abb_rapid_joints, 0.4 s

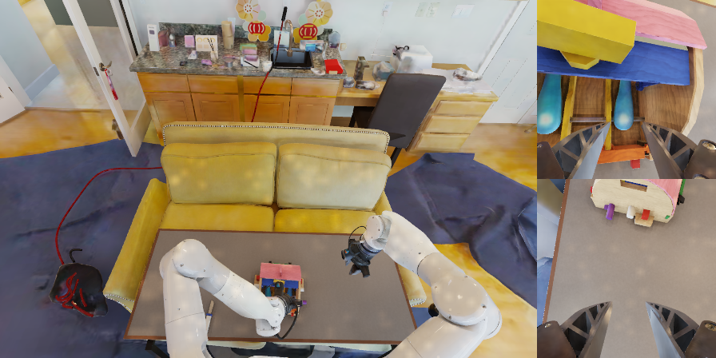R joints -134 48 112 -88 49 -1 63, 431 -274 418, -4 17 -98, 98 21 0, 33. L joints -13 -71 43 -127 -156 -36 42, 340 -38 288, 47 -27 -84, -3 -96 29, 34. Camera -59 54 1451, 67 1 -74, 5 -100 3
T_ROB_R: MoveAbsJ [-134.2,48.3,112.2,-87.7,49.2,-1.0,63.3], vmax, fine, tool0;
T_ROB_R: g_MoveTo 32.6;
T_ROB_L: MoveAbsJ [-12.8,-71.2,43.2,-127.0,-155.8,-36.3,41.8], vmax, fine, tool0;
T_ROB_L: g_MoveTo 33.6;

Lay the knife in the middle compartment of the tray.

T_ROB_R: g_MoveTo 31.9;
T_ROB_L: MoveAbsJ [-14.9,-68.4,41.4,-131.2,-155.4,-36.4,44.6], vmax, fine, tool0;
T_ROB_L: g_MoveTo 32.6;
